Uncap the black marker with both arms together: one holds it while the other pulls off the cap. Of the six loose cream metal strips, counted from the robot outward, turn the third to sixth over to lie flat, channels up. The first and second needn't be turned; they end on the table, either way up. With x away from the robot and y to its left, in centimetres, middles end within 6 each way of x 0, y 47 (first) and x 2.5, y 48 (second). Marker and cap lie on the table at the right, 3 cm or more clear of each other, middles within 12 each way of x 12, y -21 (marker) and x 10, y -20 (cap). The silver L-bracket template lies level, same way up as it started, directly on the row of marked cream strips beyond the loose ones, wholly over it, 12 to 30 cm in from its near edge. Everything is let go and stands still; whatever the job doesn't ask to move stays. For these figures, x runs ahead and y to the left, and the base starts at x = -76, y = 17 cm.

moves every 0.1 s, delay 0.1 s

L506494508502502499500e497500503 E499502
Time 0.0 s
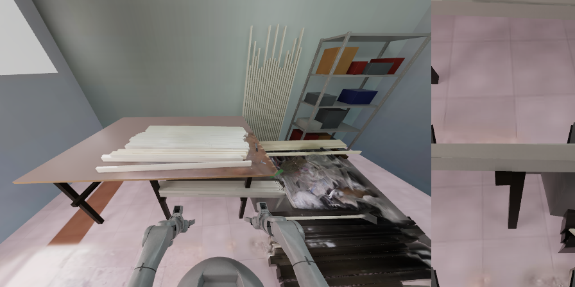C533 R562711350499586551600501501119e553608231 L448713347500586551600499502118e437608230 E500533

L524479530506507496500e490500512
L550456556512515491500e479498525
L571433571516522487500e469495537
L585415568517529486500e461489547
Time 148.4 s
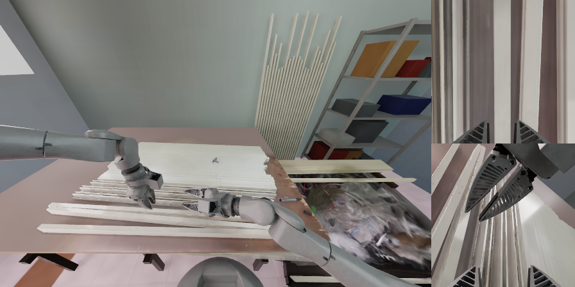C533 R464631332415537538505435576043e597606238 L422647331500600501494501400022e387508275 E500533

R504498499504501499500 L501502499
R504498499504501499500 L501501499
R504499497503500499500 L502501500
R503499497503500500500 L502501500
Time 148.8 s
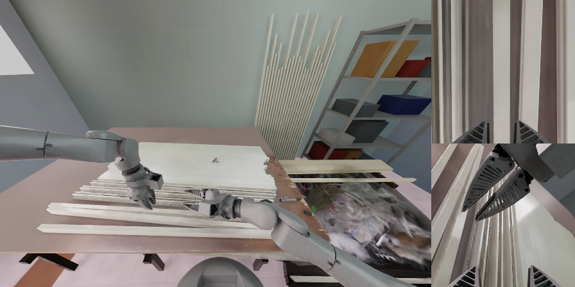C533 R465629331416536540505431572043e599605237 L423647331500600501494501400022e387509275 E500533

R503499498503500500500 L501502499
R503500498503500499500
R503500499503500499500
R503499499
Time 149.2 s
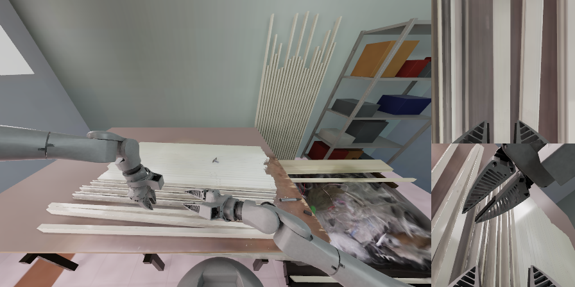C533 R465629331416535541505429570043e600605236 L423648331500600500494500400022e387509276 E500533

R503500499502500499500 L501501500
R503499499503500499500
R503499499503500499500 L500501499
R503499498503500500500 L500501500
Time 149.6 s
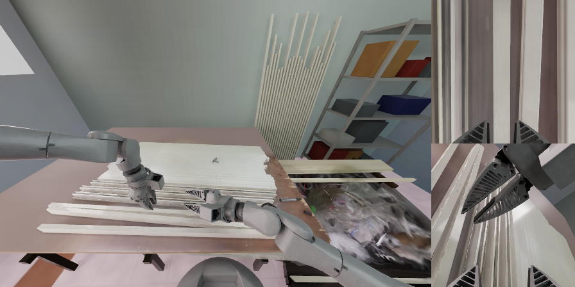C533 R466628330416534542504427568043e601604235 L423648331501600500494500400022e387509276 E500533

R503499498
R503501499502501499500 L500501500
R503500500503501499500 L501501500
R502501499
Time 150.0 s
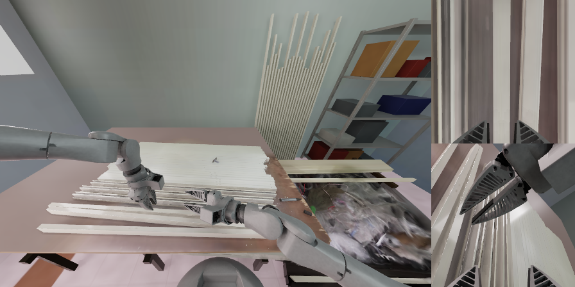C533 R467627330416532543505425566043e602603234 L423648331501600500494500400022e387509276 E500533

R501501498
hold
hold
R501502500
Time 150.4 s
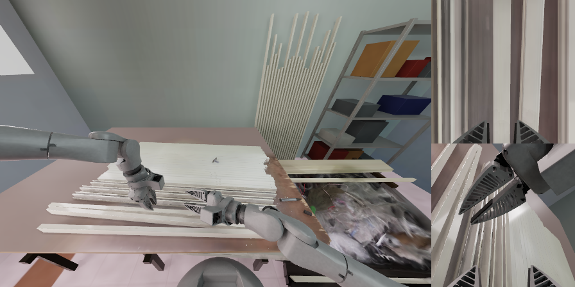C533 R467627329416532543505425565043e602603233 L423648331500600500494500400022e387509276 E500533

R501502500
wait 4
R504497496505500499500 L500505500
R507493492511500498500 L500511501
R506492487512499498500 L499514500
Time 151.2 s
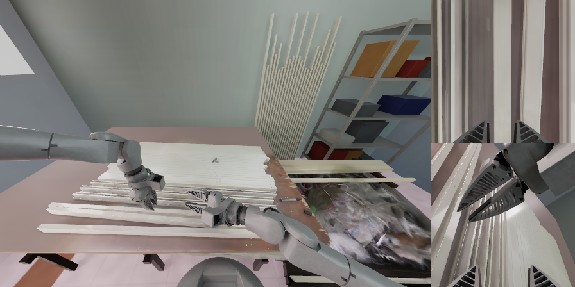C533 R468626329417530546504419559043e604602232 L424650332500600501495501400022e387509277 E500533

R504496490507499499500 L499510498
R504496491507499499500 L500507498
R505492490511499499500 L500505500
R505492487512499499500 L501505500
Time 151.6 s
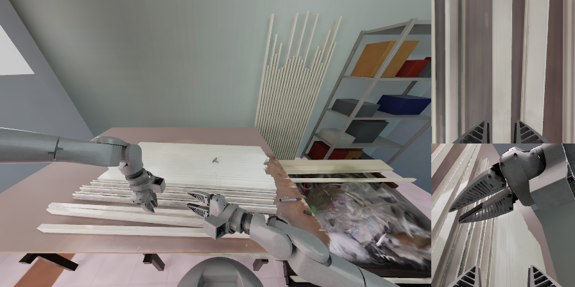C533 R471623326417525550502412547043e608598228 L423653331500600500495500400022e388511279 E500533

R503496489507500500500 L501504500
R503496489508500499500 L501504500
R505493489511499499500 L501504500
R506493488512499499500 L500505500
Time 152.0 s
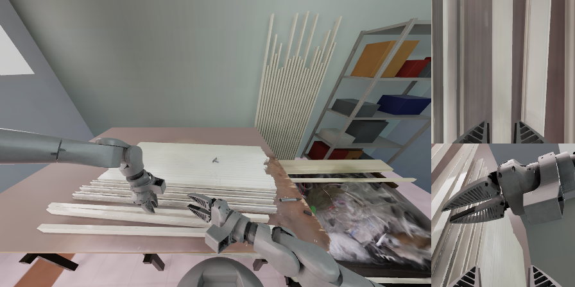C533 R473620321417517553501405531043e612594223 L423655331500600500495500400022e388511280 E500533

R505494487513499498500 L500505500
R505496487513499497500 L501505500
R506497489511500497500 L501504500
R506496490513500497500 L501502500499501500477
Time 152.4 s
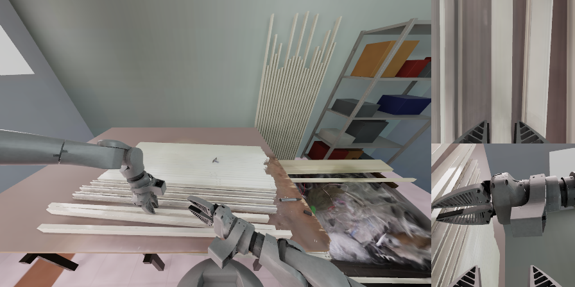C533 R474617317417510554497401514043e614591221 L423657331500600500495500400022e389512281 E500533

R506494489515500498500 L501501501500501500477
R505498493510500498500 L501501500500500500483
R504498494511500497500 L500494500500500500483
R504494494517499497500 L500488499500500500483
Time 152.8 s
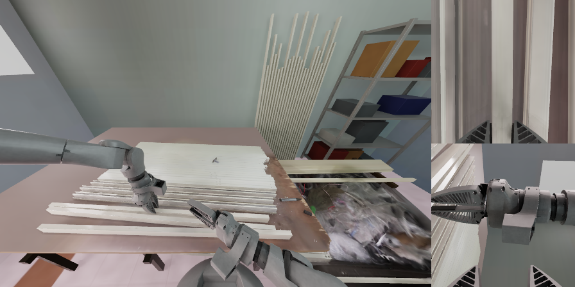C533 R476614313416500555494401491043e615589218 L424656331500600500494500400017e389511281 E500533

R503498496511499498500 L499491500
R503501499507500498500 L498490502
R502498499510500498500 L497487501
R502497499512500498500 L498484502
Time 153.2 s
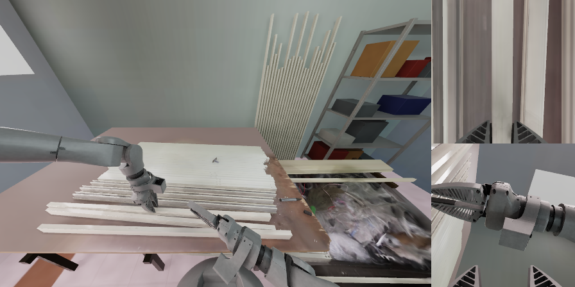C533 R477613311415495553491403478043e615589217 L424652331501600500495500400017e388510279 E500533

R501498501508500499500 L498489503
R501498502506500499500 L499489503
R501497502507500498500 L499487501
R500497503508500498500 L500485502
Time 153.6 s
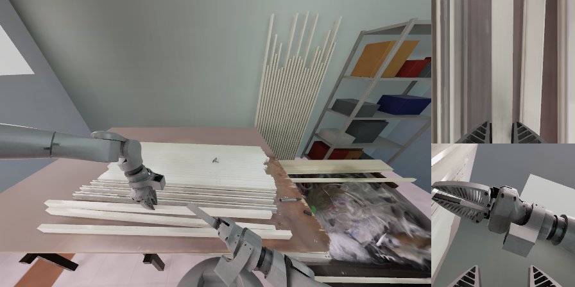C533 R477612311415491552489407466043e614590218 L425647331501600500495500400017e388508277 E500533

R500497503508499499500 L500484503500500500490
R501496503508499499500 L500485503
R500497503508500498500 L504486503501500499490
R500497503508500499500 L507487502
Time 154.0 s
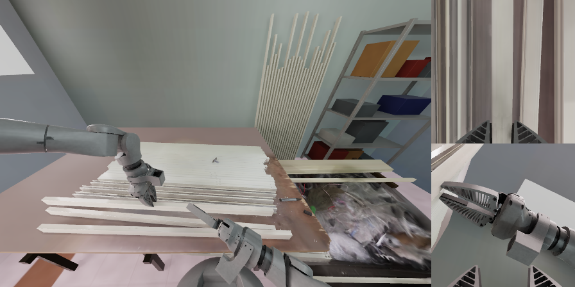C533 R477611310414487549488411455043e613591218 L426641332501600500494500400017e387506275 E500533

R500496503508500499500 L507487501500500498490
R500497504508500499500 L507486502
R500496503508499499500 L508486504
R499497503508499498500 L508487503500500499490
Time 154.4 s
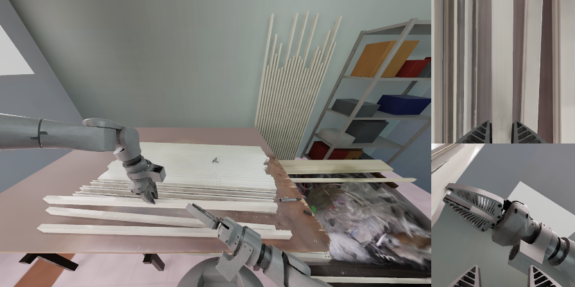C533 R476610310413484547487416447043e612593219 L429637333503600500494500400017e387504273 E500533

R499496504508500498500 L507487502500500499490
R499496504508500499500 L508486502500500498490
R499496503508499499500 L508486503
R499497503508499499500 L508487503e505489500
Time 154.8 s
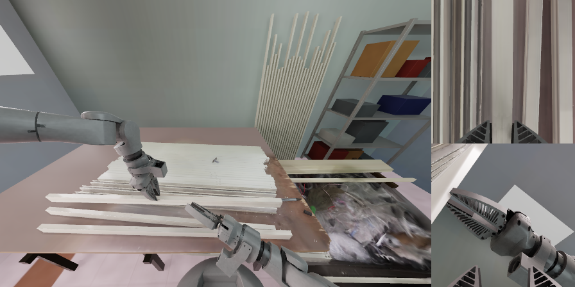C533 R476609310412481543486424437043e611594221 L432631333506600500495500400017e388502273 E500533

R499496503508499499500 L507487502500500499490e505488501
R499496503508500499500 L506487504
R499496503508500499500 L507486505501501498490
R498497503508499499500 L507486505
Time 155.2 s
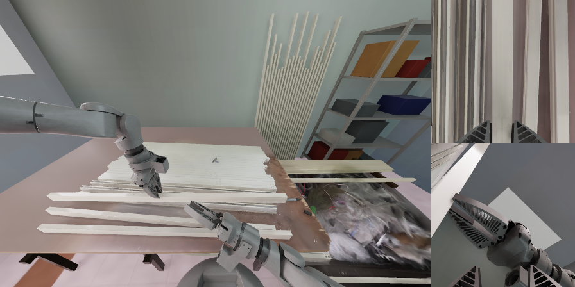C533 R475609310411478540486430430043e609596222 L435627334507600500495500400017e389499273 E500533

R498497503508499499500 L508487503
R498496504509499499500 L508487503500500499490
R498496503509499499500 L507487502499499498490
R498496503508499499500 L507486503e506488500
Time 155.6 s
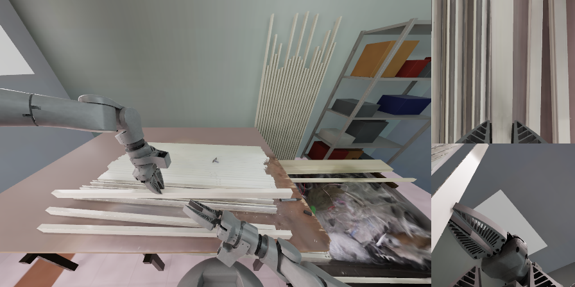C533 R474608310410475534486440421043e608598224 L439622335510600499495500400017e390496273 E500533

R498496503508499499500 L507486503e507486500
R498496503508499499500 L506487505501501499490
R497496503508500499500 L507487505
R497497503508499499500 L509486503
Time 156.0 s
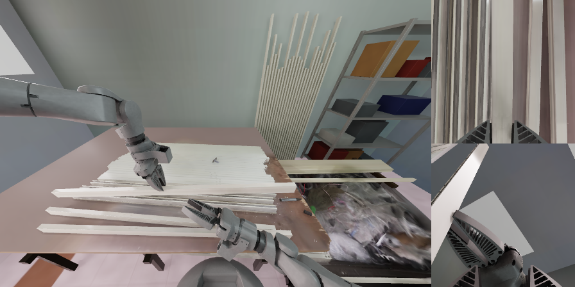C533 R473607310408473530487450415043e606600227 L442617336511599500495500400017e392493273 E500533

R497496503508499499500 L508486503500500498490
R497496504509499499500 L507486503
R497496503508499499500 L508486503e506488498
R497497503508499499500 L507487502501500499490e507487498
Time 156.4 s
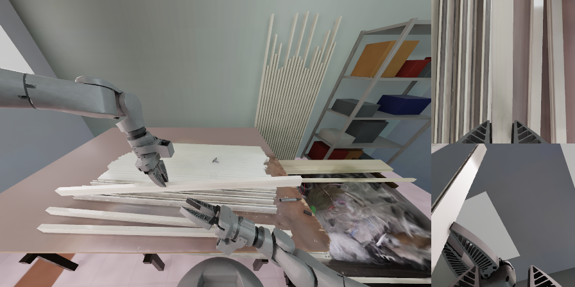C533 R472607310407472525488460409043e604602229 L445612337513599499495500400017e393491272 E500533

R496496502508499500500e490507505 L506487505501500499490
R496496503508499500500e489508505 L508485505501501498490
R496496505509499499500 L509486504
R497496505509499499500 L509486503500500498490
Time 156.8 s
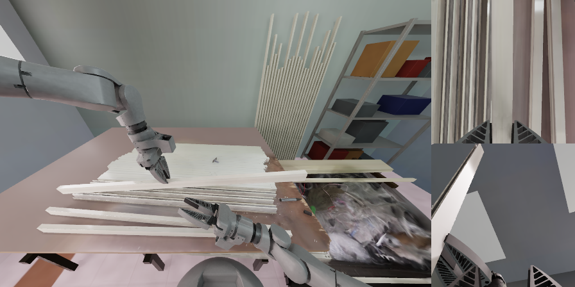C533 R470607309406471519490470405043e601604231 L448607338515599500495501400017e395487272 E500533

R497495505508499500500 L508487503
R496496504508499500500 L507487503e507489499
R495496504509499500500 L507487502500500499490e508488498
R495496503509499500500 L507486504
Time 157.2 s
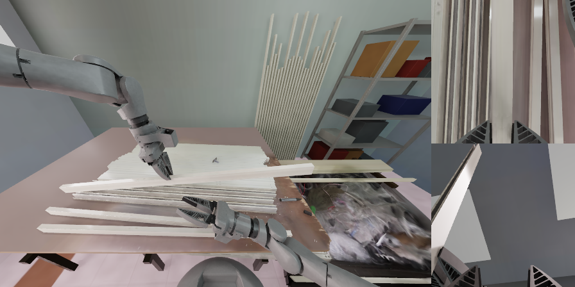C533 R468606310406470514491480402043e598605234 L451603338517599500495500400017e396485272 E500533

R496496503508499500500 L507486504501501498490
R495497503508499500500 L508486503
R494497503508499500500 L509486501500500498490
R494496503508499500500e496502516 L509486500
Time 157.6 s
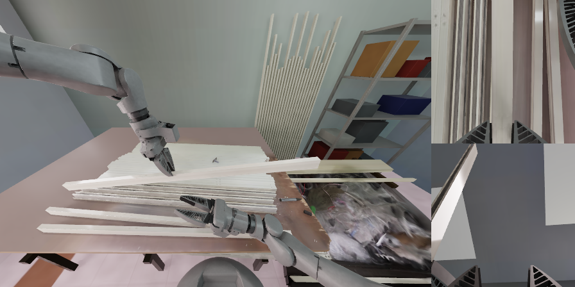C533 R466606310405469509493491401043e595607238 L455598339519598500495501400017e398482271 E500533

R495496502509498500500e497501518 L508486500e508489497
R497497506509499499500 L507487500500500499490e508488496
R496497510505500500500 L505490500
R496496514 L505492498
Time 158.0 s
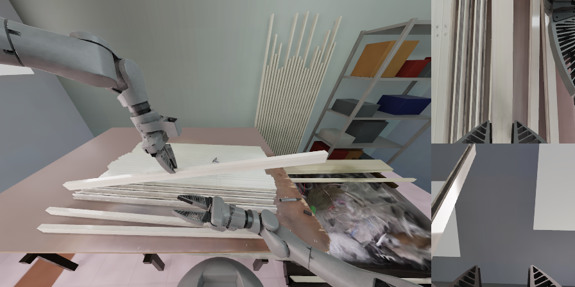C533 R464606310405469504495500400043e593608243 L457593338520598500495501400017e400480270 E500533

R496496517 L505494495
R497496518e497499518 L505494495
R497496518e499498519 L505493495
R498495522 L505493495
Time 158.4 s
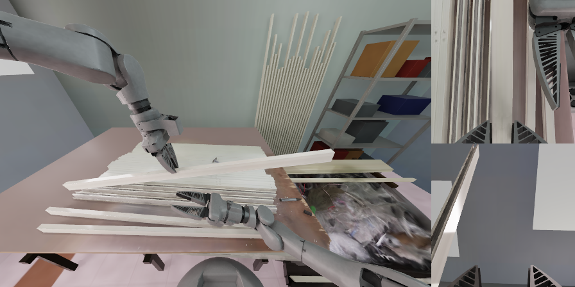C533 R462606315405469504496500400043e591608247 L459592336521598499495500400017e401478269 E500533

R498495521 L505493495
R497496517 L505494496e505492493
R497496517 L503496498e505492495
R497496518e497498517
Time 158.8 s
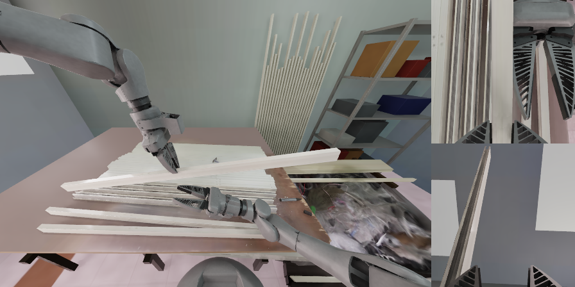C533 R461606321405469504496500400043e589608253 L461590334520598500495501400017e402476267 E500533

R497496517e498497518
R498494520
R498494519
R498495515
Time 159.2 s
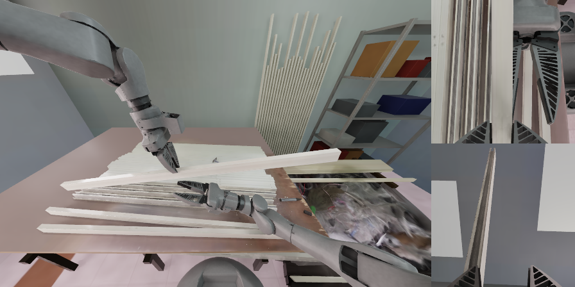C533 R460605327405469504495501400043e587608258 L461589334520598500495501400017e402476267 E500533

R498496513
R498496512e499496513
R498495512e500496514 Le504495497
R500494515 Le504494497
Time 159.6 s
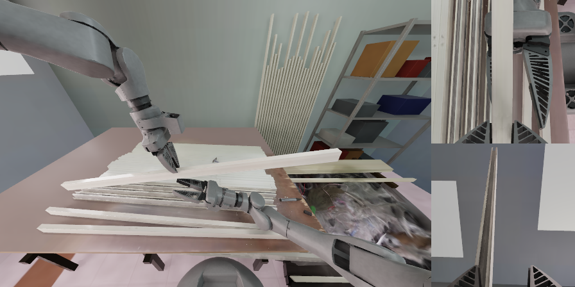C533 R459605329405469503496500400043e586607261 L461590334521598499495500400017e402476267 E500533

R500495512 L499498502
R500494507
R500492505
R500491505e506495508
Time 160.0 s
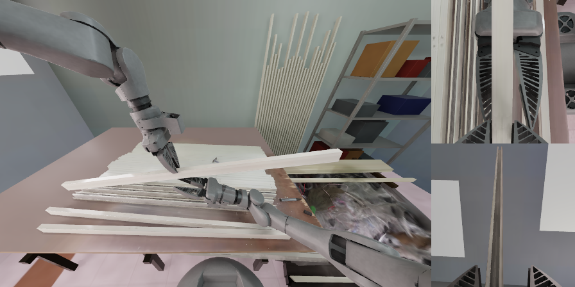C533 R459604332405469504496501400043e586607263 L461589334521598500495501400017e403475267 E500533

R500492506e507494509
R502490507
R501491506
R501493505
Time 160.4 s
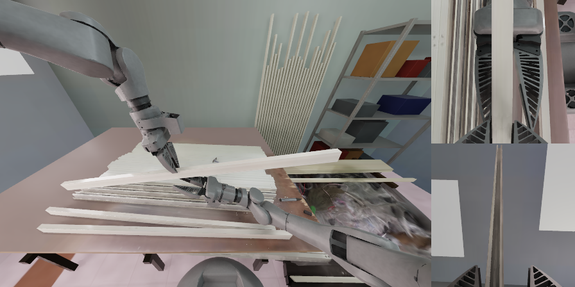C533 R459603332405469504496501400043e588605265 L461589334520598500495501400017e403474267 E500533

R500493505 Le504495498
R500493506 Le504495498
R500494506 L501499502
R501494506
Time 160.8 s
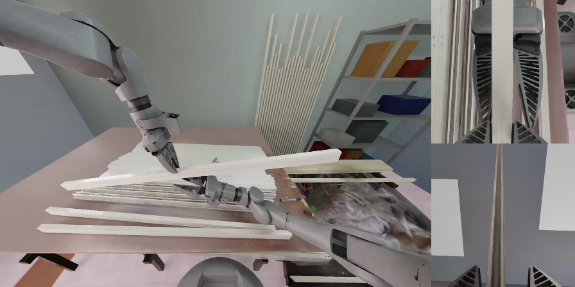C533 R458602332405469504496501400043e589605266 L461590334520598500495501400017e404473267 E500533

R501493505e505495507
R501493505e505495507
R502491507
R501492506
